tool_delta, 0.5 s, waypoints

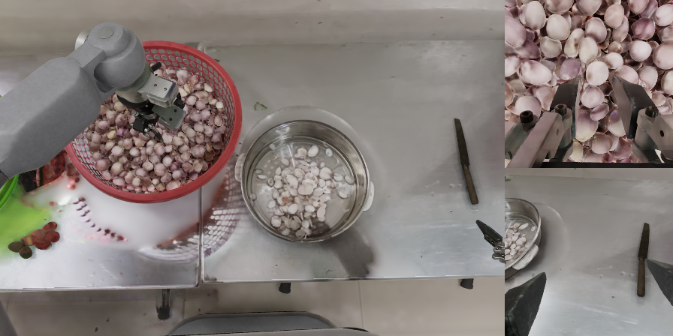R 453 829 191, -33 59 74, 92 3 39, 88. L -194 937 395, 10 99 -4, -42 1 -91, 29. Camera 1040, 0 95 32, 100 0 0

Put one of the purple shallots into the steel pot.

L498501522499500500499
